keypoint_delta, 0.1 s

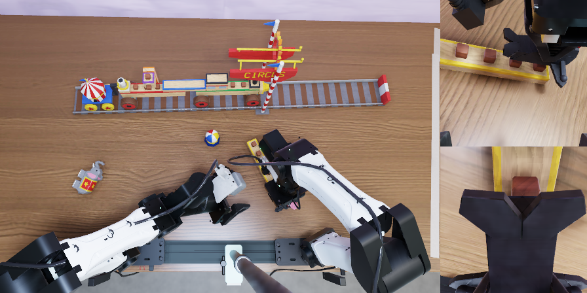R 198 847 101, 12 97 -23, 90 -1 44, 23. L 69 799 101, 82 54 18, 39 -31 -87, 69. Camera 912, 2 96 28, 100 -2 0

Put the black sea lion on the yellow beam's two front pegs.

R500502501506500505487500494 L504498499504489491508491502
